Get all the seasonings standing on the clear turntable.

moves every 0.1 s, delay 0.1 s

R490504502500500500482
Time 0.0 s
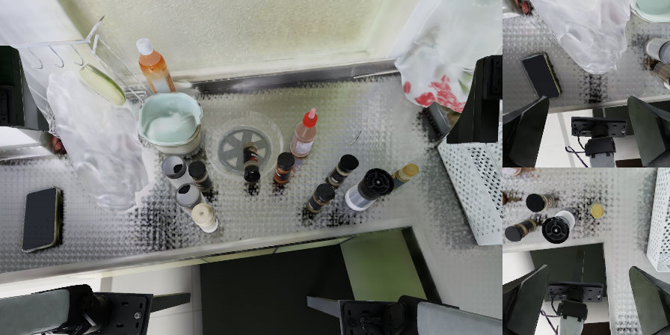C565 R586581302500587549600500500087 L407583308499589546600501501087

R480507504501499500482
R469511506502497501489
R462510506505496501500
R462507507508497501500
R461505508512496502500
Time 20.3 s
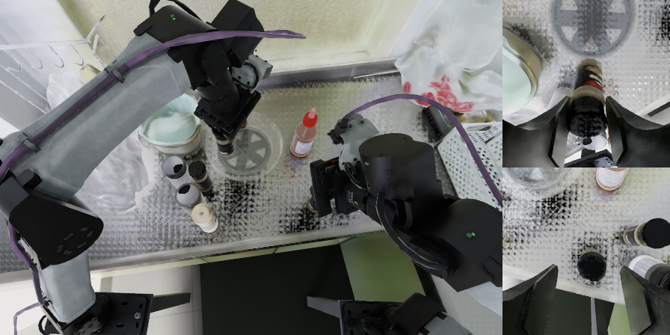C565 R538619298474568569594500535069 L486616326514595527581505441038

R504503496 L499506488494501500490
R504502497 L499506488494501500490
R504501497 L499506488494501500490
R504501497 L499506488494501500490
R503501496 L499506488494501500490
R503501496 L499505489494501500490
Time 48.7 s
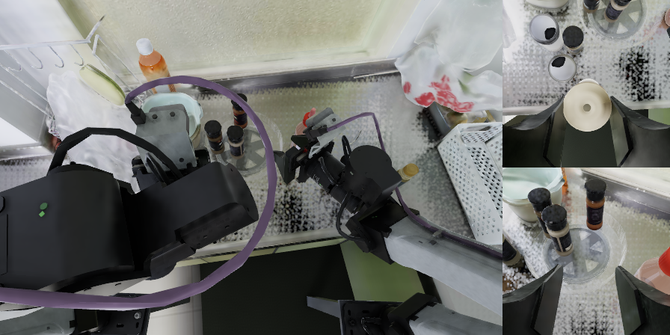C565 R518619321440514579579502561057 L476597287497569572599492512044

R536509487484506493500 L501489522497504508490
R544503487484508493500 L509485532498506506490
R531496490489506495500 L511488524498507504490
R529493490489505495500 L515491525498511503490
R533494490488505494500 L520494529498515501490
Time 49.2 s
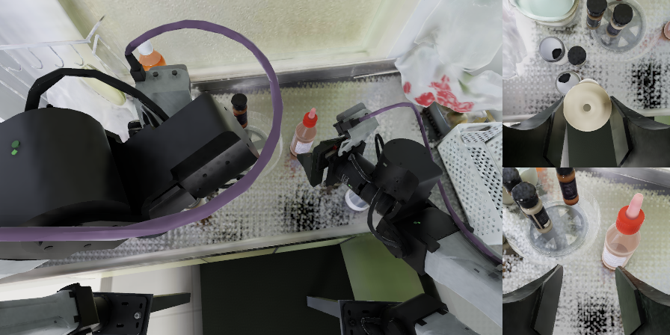C565 R532619318449529581585505552057 L475591295494570571600499510044

R543490490487508493500 L525492538499518500490
R531490490490505495500 L524493531500515498490
R530492488490504495500 L527492531501517497490
R533495486488505494500 L530492533501519497490
R542491486487507493500 L531491540502520497490
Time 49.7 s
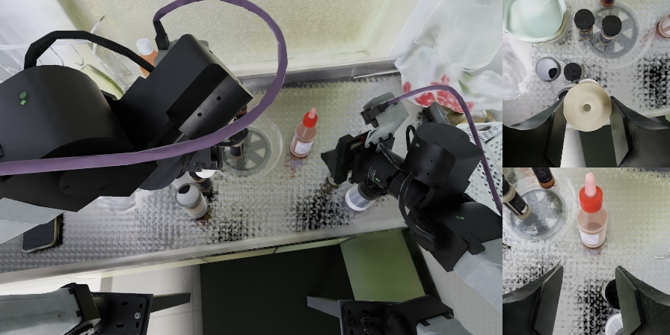C565 R546617316459541581590506542057 L478590304502572569600503495044

R530488488491504495500 L528492533502516496490
R530490486491503495500 L529493532502517496490
R532493484489504494500 L530491535502519496490
R541490484488506494500 L532490542503520495490
R528490487491504495500 L528491534503516495490
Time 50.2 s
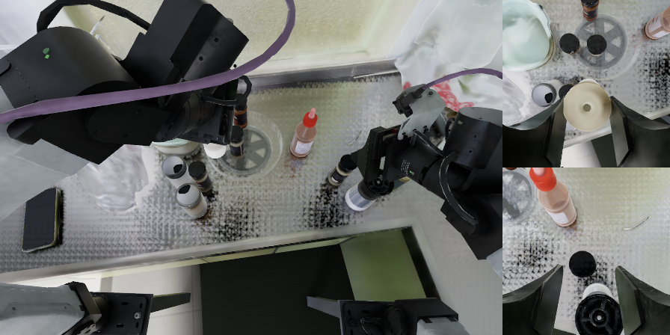C565 R561614314471553580595504532057 L483590315513573567597503478044

R528495485490503496500 L528493533503517495490
R531501484488502496500 L530492535503519495490
R541499485487505495500 L531490542503520494490
R528497488490502496500 L527492535503517495490
R526501487492500497500 L528496535503516495490
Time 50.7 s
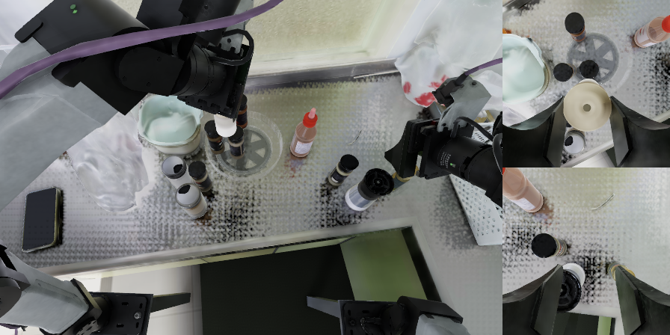C565 R576611312483562577598500522057 L488589327524574563593502462044

R527505487493499498500 L529498536503516495490
R532506488493500499500 L529498540503515495490
R525502491495499499500 L525501537502513496490
R512505494497497500500 L519507525502511497490
R503508496498496500500 L515512514501509497490
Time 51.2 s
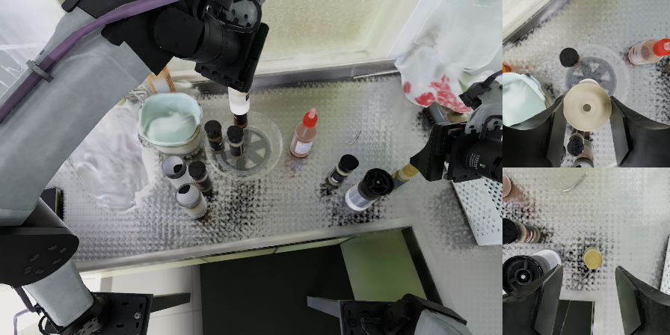C565 R589614310488568573599499517057 L494590340533572561587502451044

R499511497498496501500 L513514510500507497490
R499514498498497501500 L513511511502505496490
R500514498 L513504514504504494490
R500512499 L512503514504504494490
R501510500 L512499514504504494490
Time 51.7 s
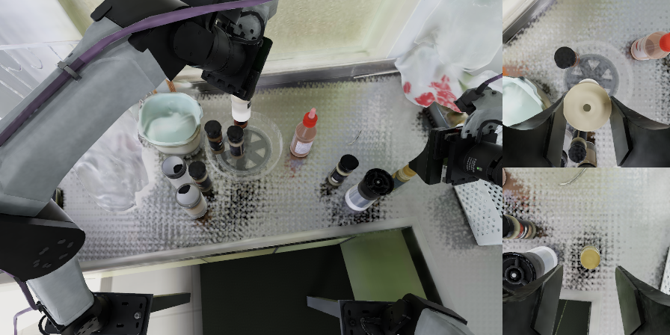C565 R590617310486569571598499520057 L495597340533575557585502448044

R501510501 L512496514505504493490
R501509500 L512498514505504494490
R500506500 L511498512504504494490
R499503499 L511493511504503494490
R499502499 L510491511504503494490
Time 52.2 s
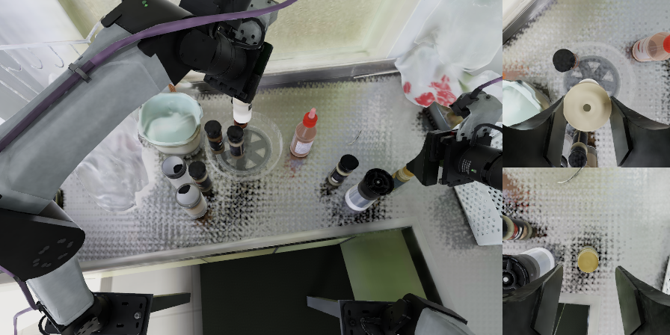C565 R591620311486569571598499520057 L496600341533575557585502447044

R499503498 L510491510504503494490
R498503497 L510491510504503494490
R498503497 L510491510504503494490
R498503497 L510492510504503494490
R498503497 L510491510504503494490
R498503497 L509492509504503495490
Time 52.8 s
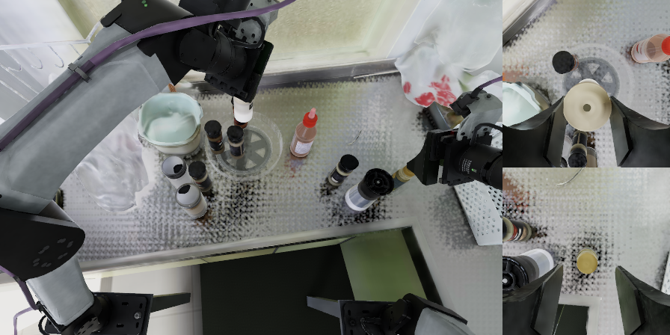C565 R591620311487568572598498520057 L496599342534574557585502447044

R498503497 L508493508503503495490
R499503497 L507494507503502496490
R499502497 L507494507503502496490
R499501498 L507494507503502496490
R499501498 L507494507503502496490
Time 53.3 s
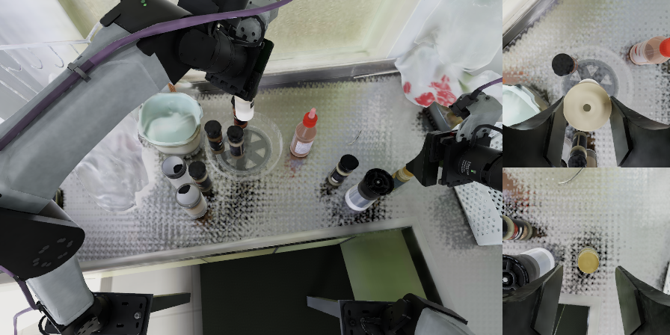C565 R590620311486569571598499521057 L496599342535574558585501447044

L507494507503502496490
L507495507503502496490
L507495507503502496490
L505496506502502497490
L504497505502502497490
L504497504502501498490
